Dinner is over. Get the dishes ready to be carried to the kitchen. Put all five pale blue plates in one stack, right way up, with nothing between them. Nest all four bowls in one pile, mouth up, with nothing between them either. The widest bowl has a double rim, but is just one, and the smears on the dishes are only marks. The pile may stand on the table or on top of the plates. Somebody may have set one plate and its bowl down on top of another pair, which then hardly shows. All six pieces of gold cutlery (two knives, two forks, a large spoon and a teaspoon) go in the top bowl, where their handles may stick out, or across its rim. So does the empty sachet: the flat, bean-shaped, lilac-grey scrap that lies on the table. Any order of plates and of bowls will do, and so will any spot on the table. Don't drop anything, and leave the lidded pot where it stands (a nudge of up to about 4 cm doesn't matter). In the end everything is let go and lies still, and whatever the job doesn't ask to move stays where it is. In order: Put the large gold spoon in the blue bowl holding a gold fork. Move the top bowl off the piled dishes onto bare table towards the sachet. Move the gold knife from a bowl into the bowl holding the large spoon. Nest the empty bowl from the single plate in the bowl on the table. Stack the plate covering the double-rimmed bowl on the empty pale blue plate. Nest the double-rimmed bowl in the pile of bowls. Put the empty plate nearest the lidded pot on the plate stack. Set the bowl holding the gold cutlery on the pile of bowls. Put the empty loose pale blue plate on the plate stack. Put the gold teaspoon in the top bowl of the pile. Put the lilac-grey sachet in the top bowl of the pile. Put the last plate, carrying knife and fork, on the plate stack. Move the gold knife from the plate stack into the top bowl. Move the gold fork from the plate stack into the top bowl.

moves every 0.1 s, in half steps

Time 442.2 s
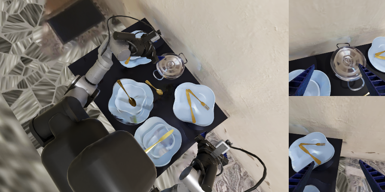C575 R587721255553559561573503432104e511716182 L524722374575558531538499408104e429704311

L490502474505512509500
L481504450509522519500
L475512441511526520500
L474518442511528520500
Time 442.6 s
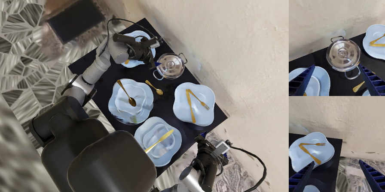C575 R587721255553559561573503432104e511716182 L520724364572565523523508403104e425703312

L468524445509526522500
L469520446511526520500
L468522445511526520460
L467524446511526520460
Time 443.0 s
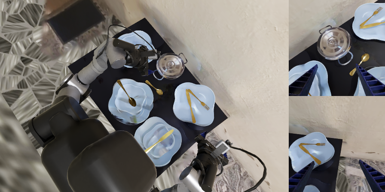C575 R587721255553559561573503432104e511716182 L513728353565574515503518402080e419702312

L464524449511526520460
L462524450509526522460
L459524450509528522468
L461522452511528520485
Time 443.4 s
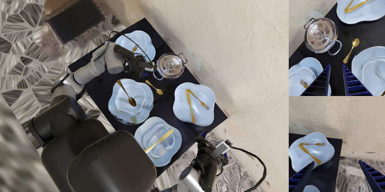C575 R587721255553559561573503432104e511716182 L506733343556583509481524405028e414699313

L458524455512526522500
L455524454512526522500
L455524457509528522500
L453524459509528522500e471468519
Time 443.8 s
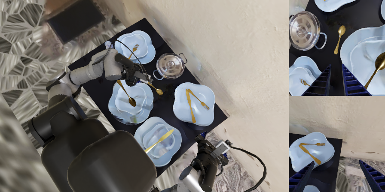C575 R587721255553559561573503432104e511716182 L496738334544590506459526413027e409696314

L452524460512526522500e470464520
L452524460512528522500
L452524463509528522500
L450524467509526522500
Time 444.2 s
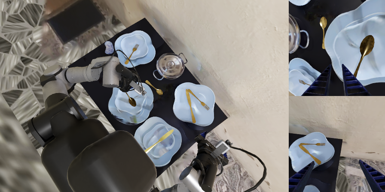C575 R587721255553559561573503432104e511716182 L487743327530595506439524425027e405691317

L471514481507516513500e487470518
L475512482505514512500e489464524
L471514483507518513500
L470514482507518513500
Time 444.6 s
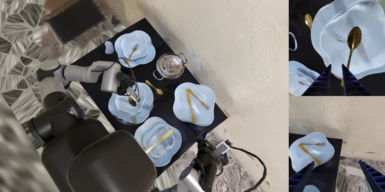C575 R587721255553559561573503432104e511716182 L481746323522597507428521434027e403686320

L482508489504510507500
L486510491503506506500e497478514
L485512492504508507500e498474515
L488510492503510506500
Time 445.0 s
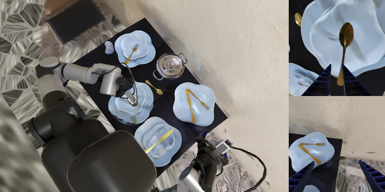C575 R587721255553559561573503432104e511716182 L477748321518598508423519439027e403683322

L492508494503508503500
L490508495504506504500
L488510492503506506500
L489510494501506504500e502484511
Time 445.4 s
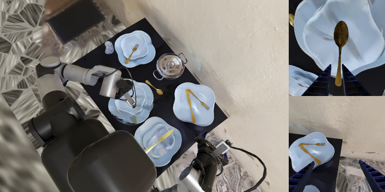C575 R587721255553559561573503432104e511716182 L475750320515598510420518442027e403682323

L493506495e502480514
L496502498
hold
hold
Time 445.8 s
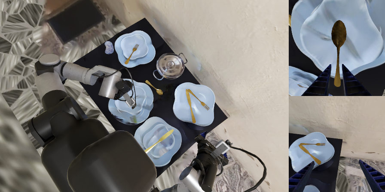C575 R587721255553559561573503432104e511716182 L474750320515598510420518443027e403680324

hold
L500514497501502501500
L503530494
L504532496
L503528500
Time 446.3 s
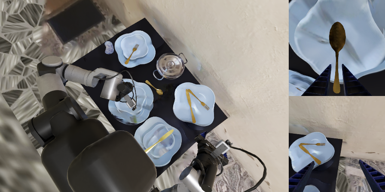C575 R587721255553559561573503432104e511716182 L475755319514598510419518444027e403683323

L501518501500502500474
L499508499499502501474
L500502500500500500488
L500500500500500500495
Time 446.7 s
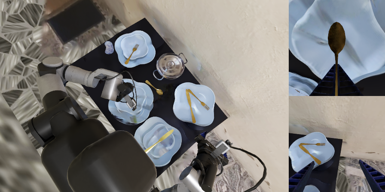C575 R587721255553559561573503432104e511716182 L475757319514598510418518445007e403683322

L499500499500500500495
L499500499500500500495
L500488500
L500476500
L503452503
L504436504
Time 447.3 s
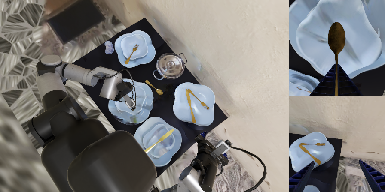C575 R587721255553559561573503432104e511716182 L474751318513599509418516444007e403681324

L505456506e509470522
L505484506e505480514
hold
hold
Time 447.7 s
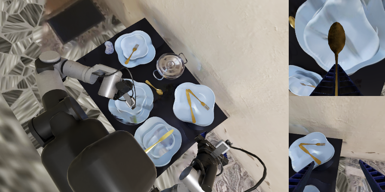C575 R587721255553559561573503432104e511716182 L475747319514598510418517445007e404677326

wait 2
L502492528503492500495
L501486554503486500495
L503488574504482499495
L503492574507482499495
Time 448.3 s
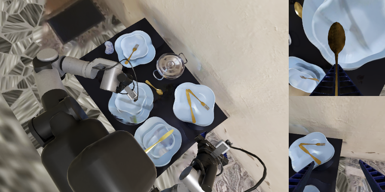C575 R587721255553559561573503432104e511716182 L475745329513598513424519438007e404674328

L502496572507480499495
L502496572506482497495e504482510
L502496572504482499495e505482509
L502494572506480500495
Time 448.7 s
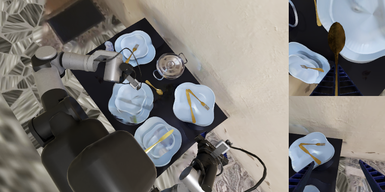C575 R587721255553559561573503432104e511716182 L475745344512598518433521429007e404672329

L503498571504482499495
L503504571504482499495
L502506572506480497495
L503506571506482497495
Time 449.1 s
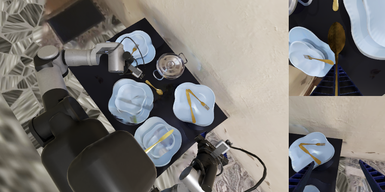C575 R587721255553559561573503432104e511716182 L476745358510597523443525421007e407672330

L500508568506482500495
L502508569506482500495
L500510568504482499495
L502508569504482499495
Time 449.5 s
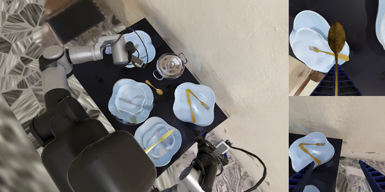C575 R587721255553559561573503432104e511716182 L476747372507596528454528416007e412674331

L500508568504482499495
L502508567504482499495
L500510568504482499495
L502510569504482499495
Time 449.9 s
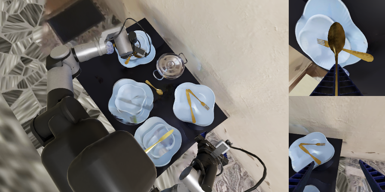C575 R587721255553559561573503432104e511716182 L476749387504595532466531412007e419676332

L499506540503490500495
L499510531501492501495
L500516538503490500495
L500514538503490500495
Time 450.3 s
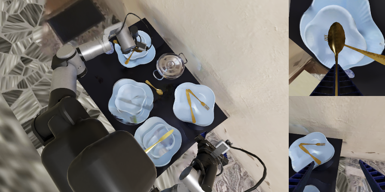C575 R587721255553559561573503432104e511716182 L476751395502594534472533410007e424677333

L499508520
L501510516500496500495
L499514517501496499495
L499514517501496501495
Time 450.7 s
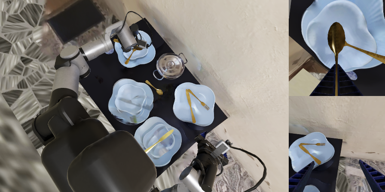C575 R587721255553559561573503432104e511716182 L476753398501594535475534409007e428678333

L499512514501496501495
L502510511
L498510510500496500495
L501510510
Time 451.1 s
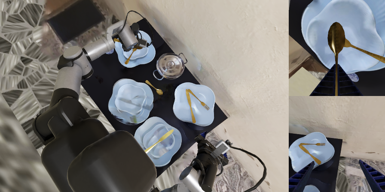C575 R587721255553559561573503432104e511716182 L476755401500594535477534409007e431678332

L501508510500498500495
L500506506
hold
hold
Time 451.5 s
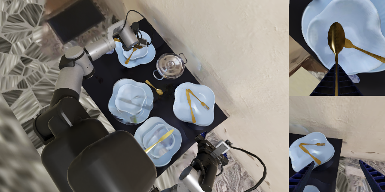C575 R587721255553559561573503432104e511716182 L476756402500594535478534409007e432679332

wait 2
L501508499
L503518497
L502522496
L500522494
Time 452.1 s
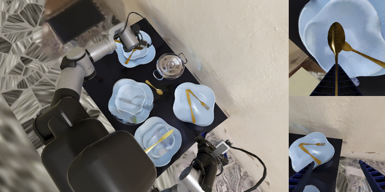C575 R587721255553559561573503432104e511716182 L477759401500594535478535409007e433680332

L500522494
L500524494
L497514497500498500514
L499506499500498500511
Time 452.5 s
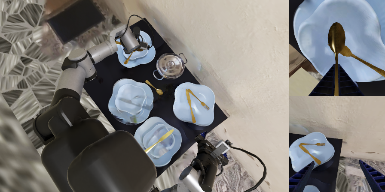C575 R587721255553559561573503432104e511716182 L477762401500594535478534409013e434681331

L499502499500500500507
hold
hold
hold
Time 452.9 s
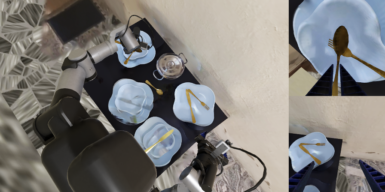C575 R587721255553559561573503432104e511716182 L477762400500594535478534409016e433681331

L499456493
L499412484
L500424467490492495500
L494462446478482491500
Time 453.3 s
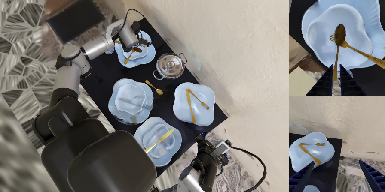C575 R587721255553559561573503432104e511716182 L477750395500596530483529406016e429677333

L487484441474480489500
L488486446475480491500
L488492443473478492500
L489492442472478490500
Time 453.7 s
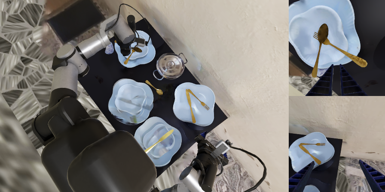C575 R587721255553559561573503432104e511716182 L474748382504599510500510401016e425676333

L487494441474478489508
L485496443475478491508
L485498443473480492505
L488496443472480490500e468492497
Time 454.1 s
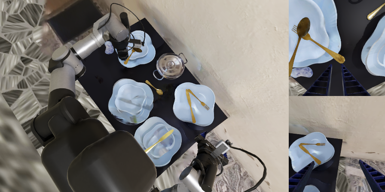C575 R587721255553559561573503432104e511716182 L472747369512599491516489402024e420677332

L488496443474478489500e463490496
L484500444475478491500
L487502441473480492500
L487500441473480492500
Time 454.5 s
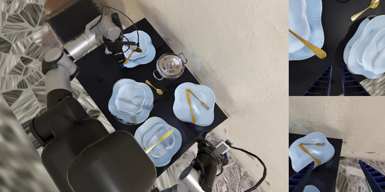C575 R587721255553559561573503432104e511716182 L470747357521594475530469410024e413677330

L488502440472480490500e459500486
L485504440472478490500e457498483
L482506443473478492500
L487506441475480491500
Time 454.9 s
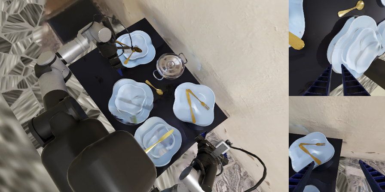C575 R587721255553559561573503432104e511716182 L467748344533586460540449424024e405678326

L491506446475480491500
L490506454479484492500
L493506463483486494500
L497502479492492497500
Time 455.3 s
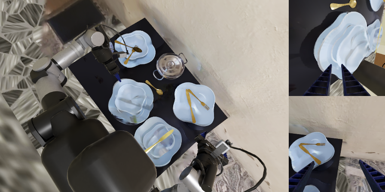C575 R587721255553559561573503432104e511716182 L466749336542578453545438436024e399681321

L496504484493494498500e487494495
L499504484492494497500e487496495
L492510483493494498500
L496508484493494495500
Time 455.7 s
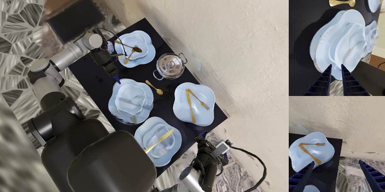C575 R587721255553559561573503432104e511716182 L465750332545575451546434441024e397682320

L498504486493496495500
L498504489493496498500
L498504486493494498500
L498504489496496498500
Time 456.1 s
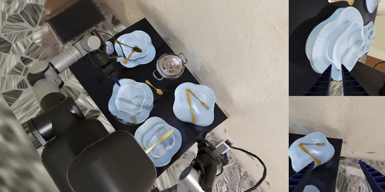C575 R587721255553559561573503432104e511716182 L465751330548572449547430446024e396683318

L500502494
hold
hold
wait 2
L510518490
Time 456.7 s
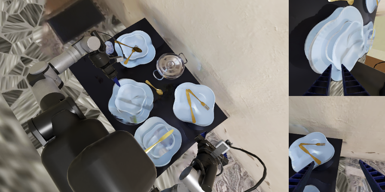C575 R587721255553559561573503432104e511716182 L465752329549571450547430446024e396684317

L522536480
L524538473
L522530477
L513516488497500500476
